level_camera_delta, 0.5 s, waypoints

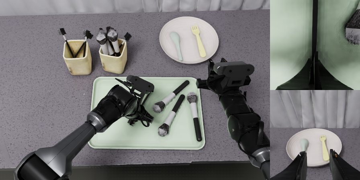R 228 670 444, -12 25 96, 99 6 10, 30. L -6 841 365, 16 95 26, 86 0 -50, 4. Camera 857, -1 88 47, 100 1 0

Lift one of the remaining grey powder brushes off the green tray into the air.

R451572480424517527499 L460400515523515507496
